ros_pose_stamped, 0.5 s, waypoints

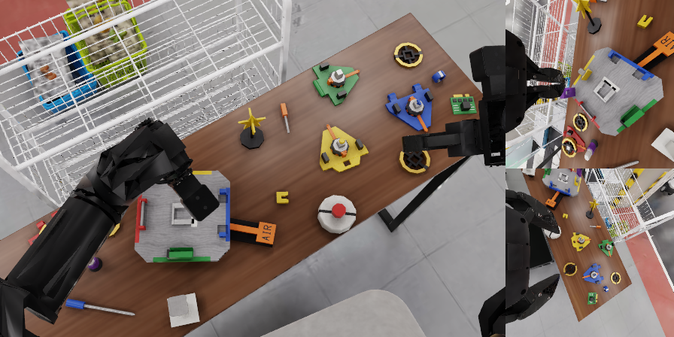R 321 -410 224, 42 6 -90, -32 -92 -21, 98. L 567 25 147, 34 6 -94, -18 98 -1, 0. Camera 152 51 1089, 31 -18 -93, -51 -86 0
right_pose: {position: {x: 0.3213, y: -0.4100, z: 0.2241}, orientation: {x: -0.958, y: 0.184, z: -0.207, w: 0.071}}
right_gripper: {position: 0.0978}
left_pose: {position: {x: 0.5674, y: 0.0255, z: 0.1472}, orientation: {x: -0.092, y: 0.980, z: 0.014, w: 0.176}}
left_gripper: {position: 0.0000}

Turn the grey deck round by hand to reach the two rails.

right_pose: {position: {x: 0.3213, y: -0.4099, z: 0.2241}, orientation: {x: -0.958, y: 0.184, z: -0.207, w: 0.071}}
left_pose: {position: {x: 0.5534, y: 0.0731, z: 0.1455}, orientation: {x: -0.270, y: 0.947, z: 0.049, w: 0.167}}
